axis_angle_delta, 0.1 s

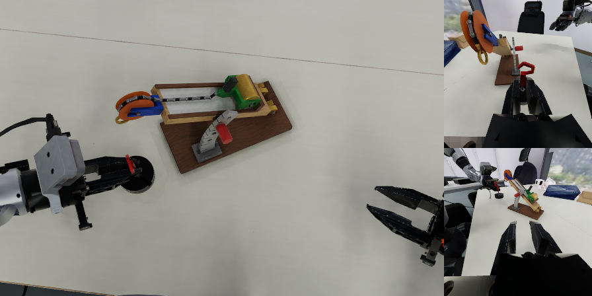R 227 -195 111, 38 91 -18, 92 -38 -1, 21. L 237 116 94, 43 -86 -27, -90 -45 -1, 6. Camera 59 -22 681, 35 4 -94, 12 -99 0

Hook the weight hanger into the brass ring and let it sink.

right position: 0.0 0.0 0.0; gripper: 2.2
left position: 2.4 0.2 0.5; rotation: -0.10 0.04 0.99 4.1; gripper: 0.0
